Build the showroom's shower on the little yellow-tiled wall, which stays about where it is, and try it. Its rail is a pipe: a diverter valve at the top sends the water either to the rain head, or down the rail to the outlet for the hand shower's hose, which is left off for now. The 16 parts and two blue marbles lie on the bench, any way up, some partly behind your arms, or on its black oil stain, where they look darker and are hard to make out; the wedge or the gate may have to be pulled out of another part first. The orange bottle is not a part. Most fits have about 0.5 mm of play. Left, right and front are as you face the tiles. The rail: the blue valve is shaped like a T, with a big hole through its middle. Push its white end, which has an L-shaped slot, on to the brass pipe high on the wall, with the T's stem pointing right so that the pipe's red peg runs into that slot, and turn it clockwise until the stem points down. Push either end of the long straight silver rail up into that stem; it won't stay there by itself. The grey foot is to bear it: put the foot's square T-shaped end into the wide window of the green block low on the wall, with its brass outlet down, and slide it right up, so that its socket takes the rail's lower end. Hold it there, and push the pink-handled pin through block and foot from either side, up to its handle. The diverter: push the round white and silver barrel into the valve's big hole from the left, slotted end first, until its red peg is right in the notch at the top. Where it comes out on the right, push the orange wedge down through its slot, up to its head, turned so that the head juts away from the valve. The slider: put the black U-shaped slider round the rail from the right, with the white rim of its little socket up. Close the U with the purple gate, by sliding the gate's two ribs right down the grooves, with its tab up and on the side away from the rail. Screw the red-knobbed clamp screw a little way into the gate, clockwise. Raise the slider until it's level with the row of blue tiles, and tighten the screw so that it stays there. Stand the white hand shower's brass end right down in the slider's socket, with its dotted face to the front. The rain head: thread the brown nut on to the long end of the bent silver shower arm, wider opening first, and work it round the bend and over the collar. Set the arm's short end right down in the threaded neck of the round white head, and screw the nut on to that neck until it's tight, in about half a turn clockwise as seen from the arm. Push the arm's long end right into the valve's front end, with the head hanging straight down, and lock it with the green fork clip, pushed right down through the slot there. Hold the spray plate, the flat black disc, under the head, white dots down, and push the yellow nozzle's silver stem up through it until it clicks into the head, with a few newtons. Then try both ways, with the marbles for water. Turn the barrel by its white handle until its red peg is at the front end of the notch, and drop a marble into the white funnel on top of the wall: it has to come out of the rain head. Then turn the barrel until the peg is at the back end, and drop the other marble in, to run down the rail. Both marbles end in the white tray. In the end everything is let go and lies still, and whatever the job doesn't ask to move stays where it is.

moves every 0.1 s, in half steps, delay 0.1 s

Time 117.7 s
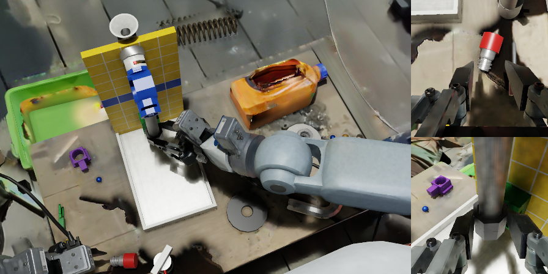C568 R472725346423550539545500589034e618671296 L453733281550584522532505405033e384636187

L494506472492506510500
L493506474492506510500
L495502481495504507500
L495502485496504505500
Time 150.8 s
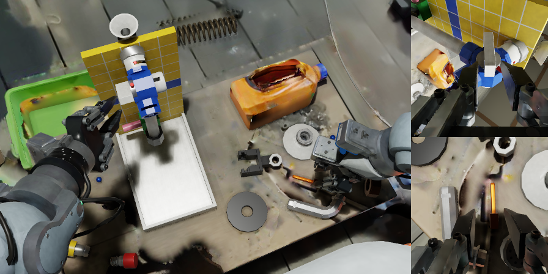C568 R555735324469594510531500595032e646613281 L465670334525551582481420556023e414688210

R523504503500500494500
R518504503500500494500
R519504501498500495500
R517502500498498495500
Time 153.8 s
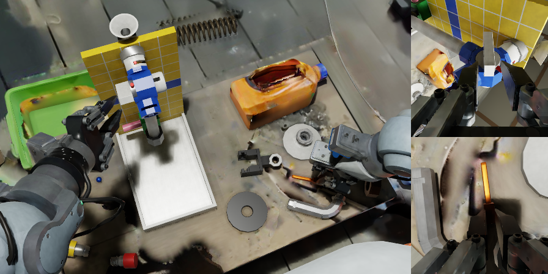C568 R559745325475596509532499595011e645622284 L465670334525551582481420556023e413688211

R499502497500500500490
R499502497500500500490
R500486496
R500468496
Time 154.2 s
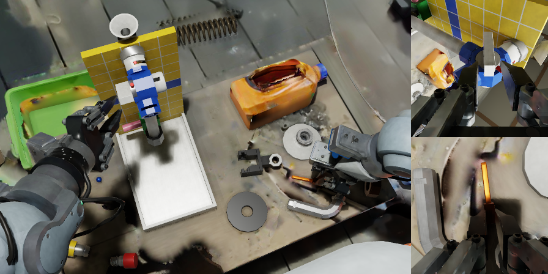C568 R559745325475596509532499595011e645621284 L465670334525551582481420556023e413688211

R498460499
R495462502
R496472500
R496480500
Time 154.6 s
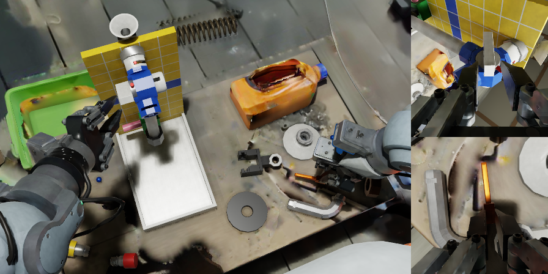C568 R559739325475597509532499595011e646617283 L465670334525551582481420556023e413688211

R496490499
R496494499
R498496499
hold
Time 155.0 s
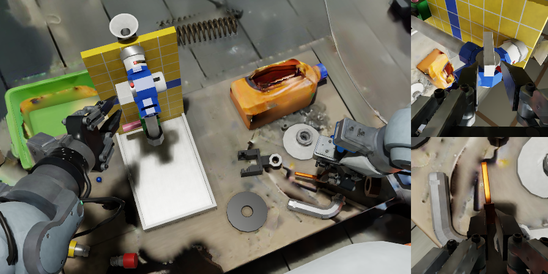C568 R559737325475596509532499595011e646615282 L465670334525551582481420556023e413688211

hold
R498498499
R498498499
R496498499
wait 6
R491490507511488500490
R481478514522478500490
R474474511526474500490
R473474509526472500490
R474474507526472500490
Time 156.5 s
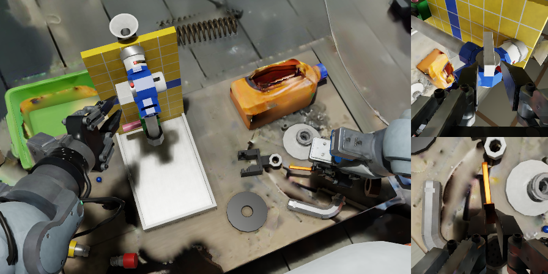C568 R555732328473594521517483597010e646614282 L465670334525551582481420556023e413688211

R477476508526474500490
R475476503524474499490
R475476503524472499490
R474476505524472499490
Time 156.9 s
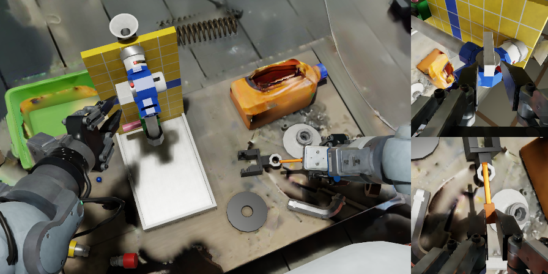C568 R549726332468589534497464593010e646611281 L465670334525551582481420556023e413688211

R479478504524474499490
R477476504524474499490
R477476504524474499490
R476476506524474499490
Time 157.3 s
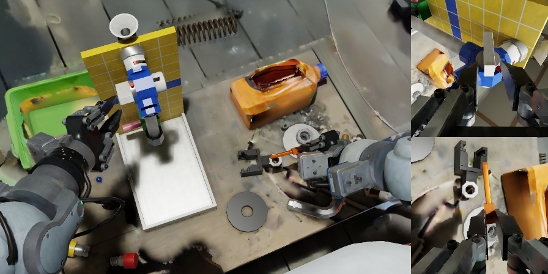C568 R543720334461581544480446582010e646608281 L465670334525551582481420556023e413688211

R477476504524474499490
R477476504524472499490
R478476502525472497490
R479474504525474497490
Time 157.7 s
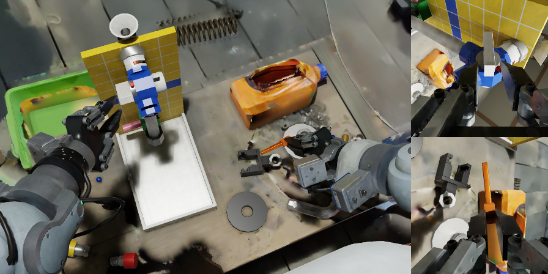C568 R538714337452572550464432564010e646606281 L465670334525551582481420556023e413688211

R475474503524474499490
R477472504525474497490
R479472504525474497490
R476470506527474498490
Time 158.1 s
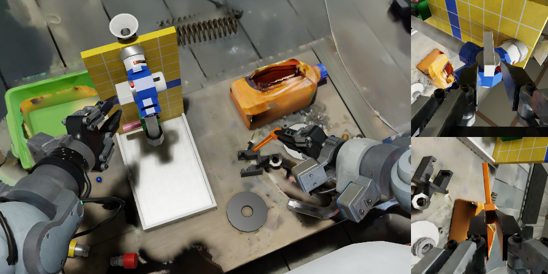C568 R532707338442563552453422541010e645605281 L465670334525551582481420556023e413688211

R477472508527474498490
R477472508527474498490
R479472509527476498490
R478472506525476497490
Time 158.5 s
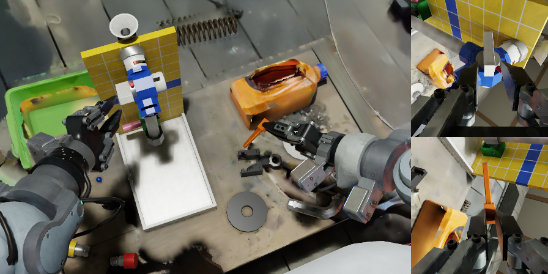C568 R525700339432552552447417515010e645604281 L465670334525551582481420556023e413688211

R478472506527474496490
R479470509527474496490
R479472509527476498490
R477468510527474498490
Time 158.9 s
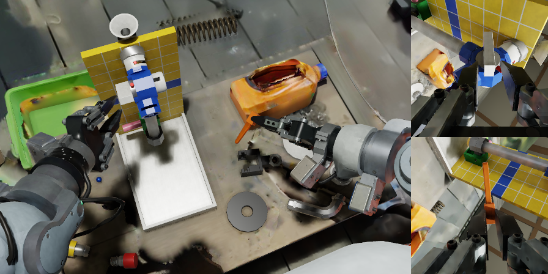C568 R520693339423544547445417488010e645604281 L465670334525551582481420556023e413688211

R475470509527474498490
R476468512529476498490
R477468510529476498490
R475468509527474498490
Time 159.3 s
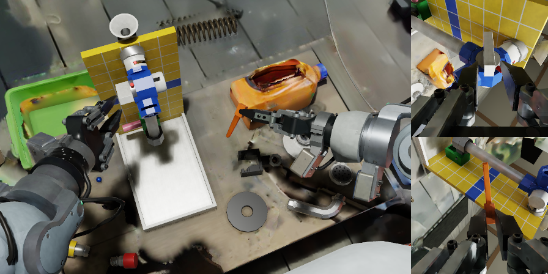C568 R514686339415536539449423461010e645606281 L465670334525551582481420556023e413688211

R475468509527474498490
R476466512529474498490
R476468512529474498490
R475468514528476500490
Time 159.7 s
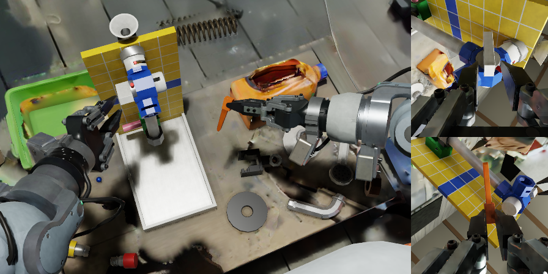C568 R508679339409530528459434437010e646611282 L465670334525551582481420556023e413688211

R475468514528476500490
R476468512529476498490
R475466514529476498490
R474466511529476498490
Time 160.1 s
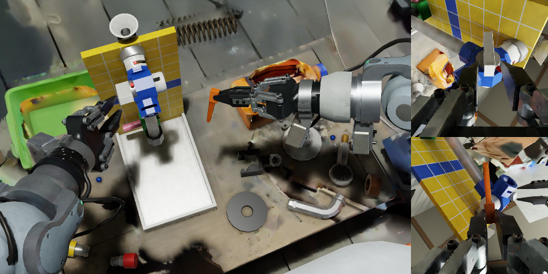C568 R502673340405527515473449419010e645620284 L465670334525551582481420556023e413688211

R473466513528476500490
R473466513526476500490
R474466516527476498490
R473466515529476498490e468576532
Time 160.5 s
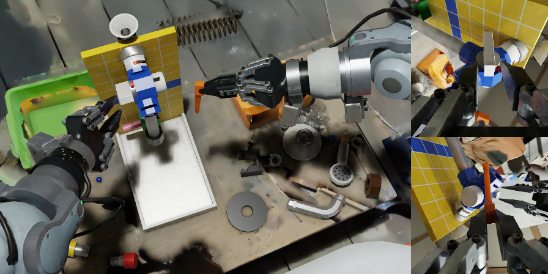C568 R496667340404526501490466406010e642633288 L465670334525551582481420556023e413688211

R471466514528476500490e462572536
R471466514527476502490
R470468516528476500491
R468476515527476498491
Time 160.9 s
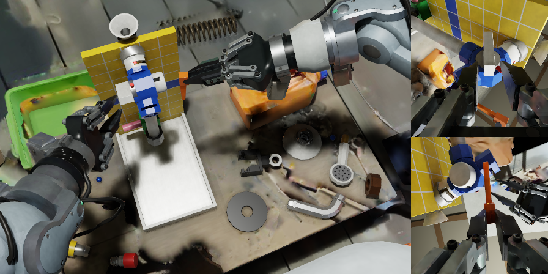C568 R490660340405528488509487401010e634645296 L465670334525551582481420556023e413688211

R466476515527476498491
R473482513522482500491
R481488510513488501491
R488496508509492499490
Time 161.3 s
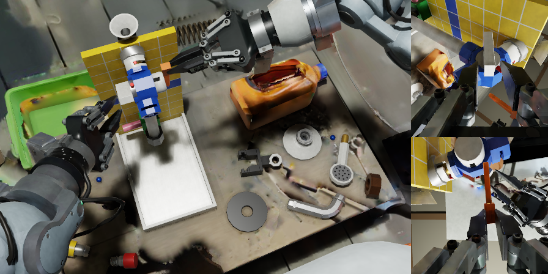C568 R485656342408531478524503403010e625650305 L465670334525551582481420556023e413688211

R488498508509492499491
R491500507507494499491
R490500504505494498491
R490498504507494499491
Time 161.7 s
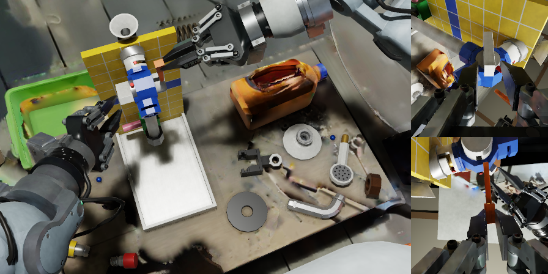C568 R482655342409533475530509405010e621651309 L465670334525551582481420556023e413688211

R493500506
R498504506
R501506503
R499506502
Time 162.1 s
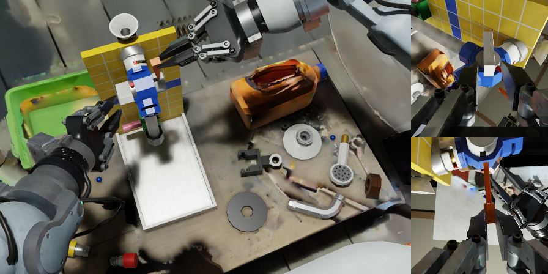C568 R481654343410534474532512406010e619651310 L465670334525551582481420556023e413688211

R499506502
R499506502
R501506503
R501504503
R501504503
R501504503
R499504502
R499504502
R501504503
R500506504499500504491
R500510504498500510491
R500514504496502511491
R502512505496502509491
R502510505
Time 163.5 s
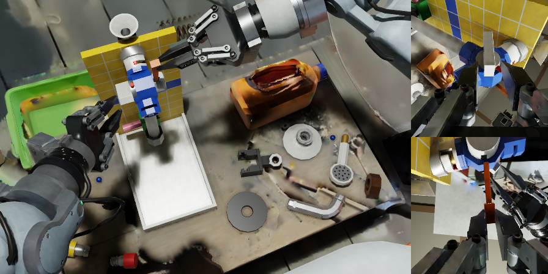C568 R481656343408528473531513406010e620653309 L465670334525551582481420556023e413688211

R501510507
R500508504
R500508504
R500510504
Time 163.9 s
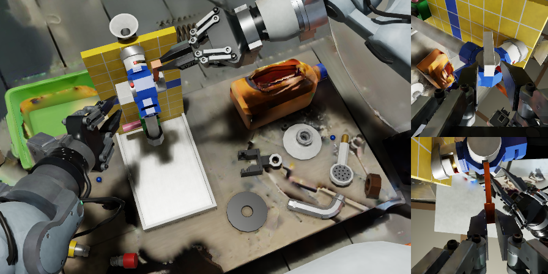C568 R481657343407526473531513406010e620654308 L465670334525551582481420556023e413688211

R500512504
R499512502
R499510502
R499508502
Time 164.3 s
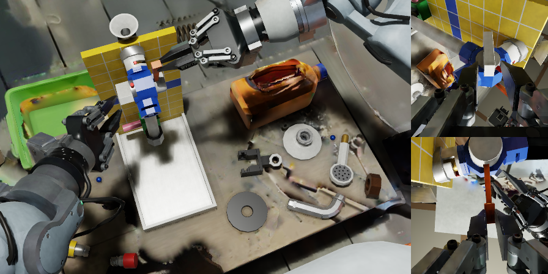C568 R481658343407526473531513406010e620654308 L465670334525551582481420556023e413688211

R501506503
R502506501
R501506503
R501504503
R501504503
R500504500
R500504500
R502504501
R502504501
R500504500
R500504500
R502504501
R499514502
R499524504497500501491
R498530506
R500532506
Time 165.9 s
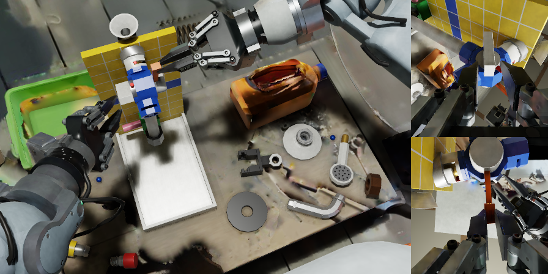C568 R481660344407525473531513406010e619655308 L465670334525551582481420556023e413688211

R500520504
R499518502
R499518502
R499522502
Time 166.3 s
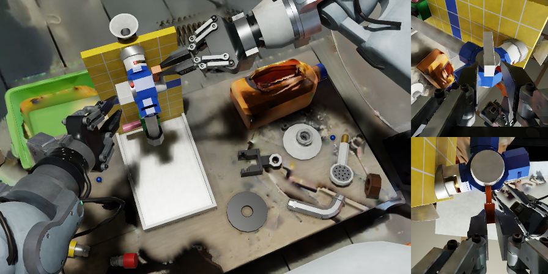C568 R480663344407525473531513406010e619656308 L465670334525551582481420556023e413688211

R500522504
R500522504
R499516502
R499512502
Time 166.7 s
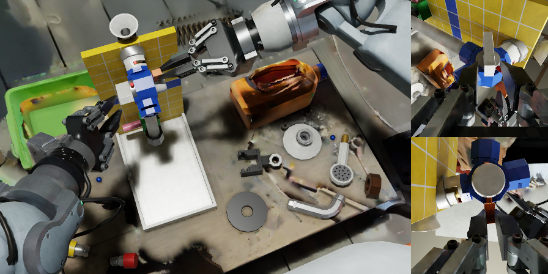C568 R480666345407525473531512406010e619657307 L465670334525551582481420556024e413688211

R499512502
R501512503
R502508501
R500506500
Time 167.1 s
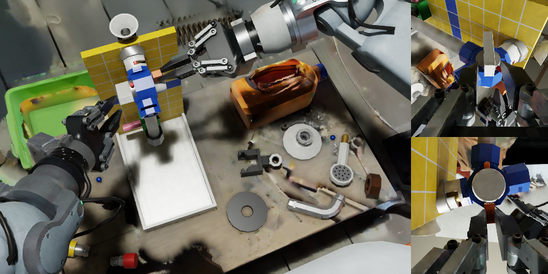C568 R480667345407525473531512406010e618657307 L465670334525551582481420556024e413688211

R500506500
R500506500
R500506500
R500506500
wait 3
R502502501500500500514
R502502501500500500514
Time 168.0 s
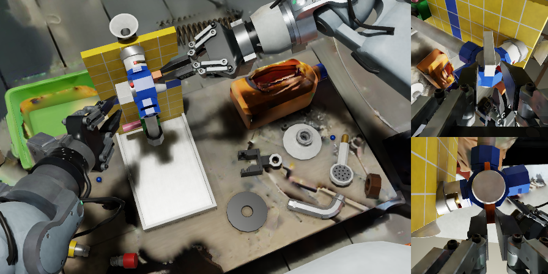C568 R480668345407525473531512406010e618657307 L465670334525551582481420556024e413688211

R500502500500500500511
hold
hold
hold
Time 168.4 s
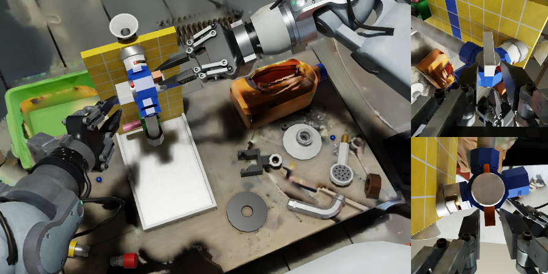C568 R480668345407525473531512406022e619657307 L465670334525551582481420556024e413688211

hold
R523492507
R546486514498502499500
R553490519493506497540
R544498513486508497540
R531512504477512497536
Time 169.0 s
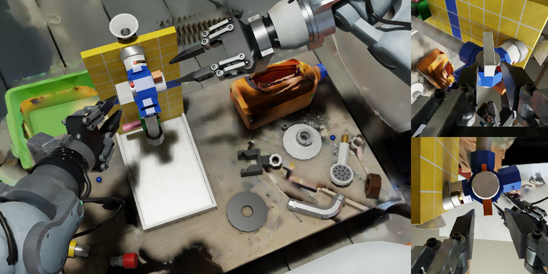C568 R488667347407525474529508405043e623655305 L465670334525551582481420556024e413688211

R524520499471516497517
R519528490467514496507
R517528490466514493500
R516528491466516493500
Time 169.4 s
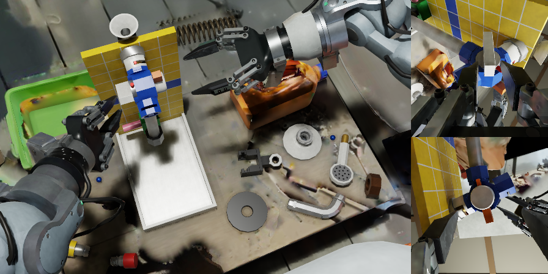C568 R492671347405523479518486403069e628653300 L465670334525551582481420556024e413688211

R517526490467516496500
R518528488467516496500
R517528490466516493500
R517528490466514493500
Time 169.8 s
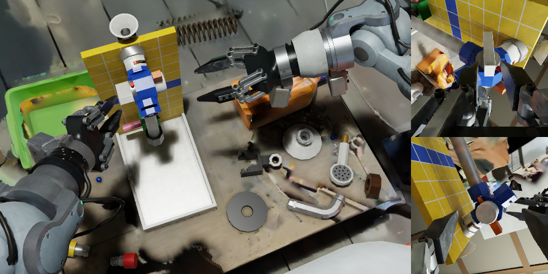C568 R495677346404522485505462408069e633651295 L465670334525551582481420556024e413688211

R515528489467514496500
R517528490468516494500e519474484
R517528490466516493500e520472487
R516530487466514493500
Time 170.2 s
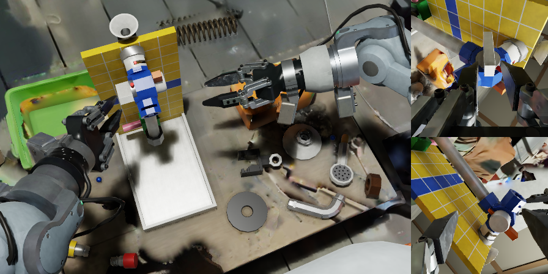C568 R499683345403523492493440420069e636648291 L465670334525551582481420556024e413688211

R517534485465514495500
R516532487465514495500
R516532487464514492500
R516530487466514493500
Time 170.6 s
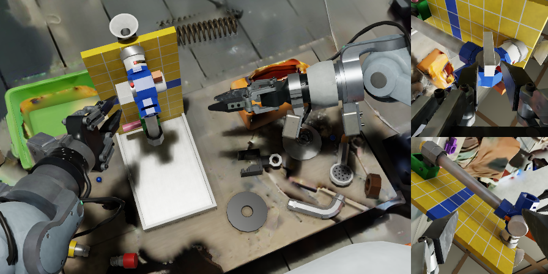C568 R502690344403525497482423439069e639644289 L465670334525551582481420556024e413688211

R518530488466514493500
R518532488465514495500
R516530487465514495500
R517532485466514493500e506472500
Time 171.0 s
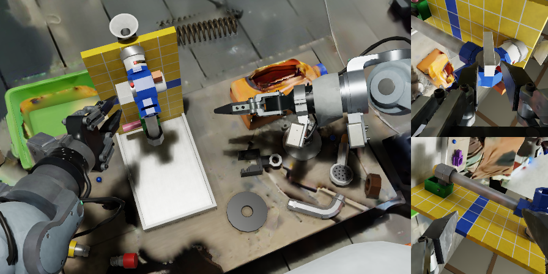C568 R505696343404529501473411463069e641641287 L465670334525551582481420556024e413688211

R517530485466514493500e506472502
R517530490465514495500
R517528490465514495500
R520532488466514493500
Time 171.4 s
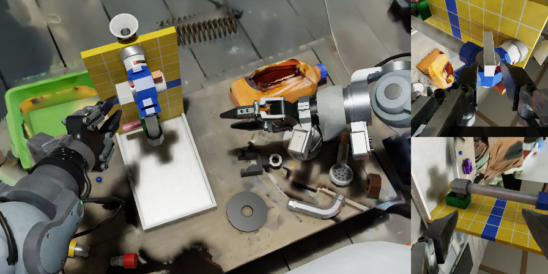C568 R509702341406533504467406490069e642637287 L465670334525551582481420556024e413688211

R520530488465514495500
R518530488465514495500
R520532488465514495500
R522530489465514495500
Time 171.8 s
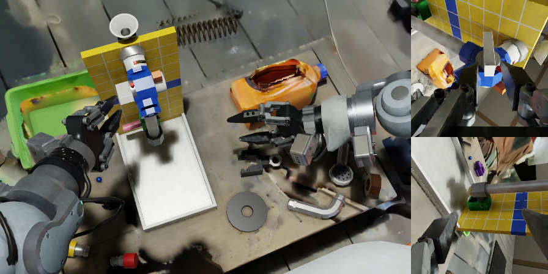C568 R512709339408538505464409518069e643635286 L465670334525551582481420556024e413688211

R523532492466514493500
R524532493466514493500
R523530492465514495500
R524532493465514495500
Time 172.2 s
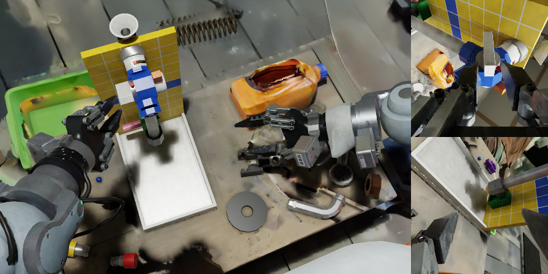C568 R516715337410543504464418545069e643634286 L465670334525551582481420556024e413688211

R524532494465514495500
R526532495465514495500
R525530497465514495500
R524530499465514495500
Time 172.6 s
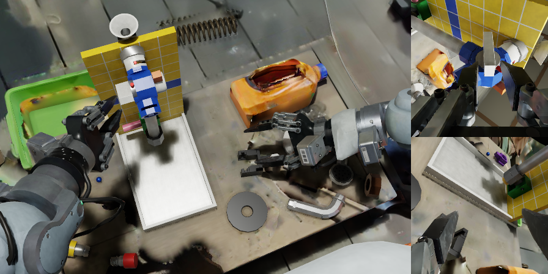C568 R521722336412547502467435568069e643634286 L465670334525551582481420556024e413688211

R522530500467514496500
R523530501467514496500
R523530501465514495500
R524530505465514495500
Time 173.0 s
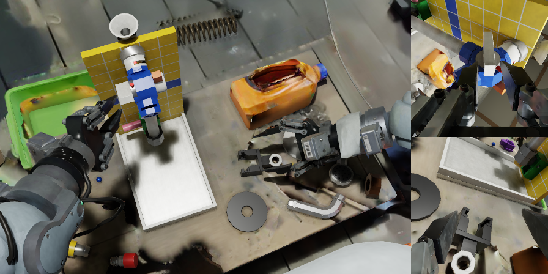C568 R526728334413550498473456585069e643636286 L465670334525551582481420556024e413688211

R523528507467514496500
R522526511469512496500
R518522509473510498500
R515518512479510498500
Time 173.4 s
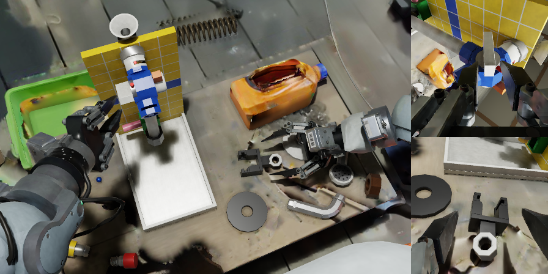C568 R530734335414551493480479596069e642639287 L465670334525551582481420556024e413688211

R510510508490506498500
R506506507492504499500
R507506505487504499500
R508510507486506499500
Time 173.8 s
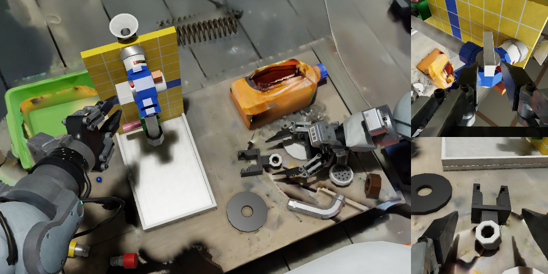C568 R532736335415551491483489598069e641641287 L465670334525551582481420556024e413688211

R508510507487506499500
R507508505489504500500
R507508505489504500500
R504502506494504500500
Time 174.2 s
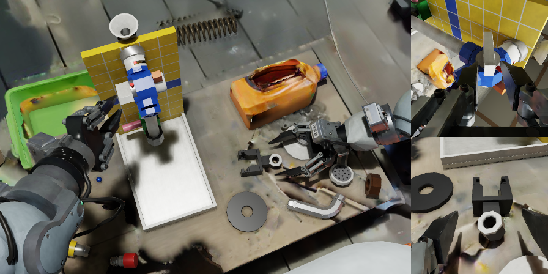C568 R534739336415551489486499599069e640643288 L465670334525551582481420556024e413688211

R502500505
R499496504
R499496504
R499496504
R499496504
R499496504
hold
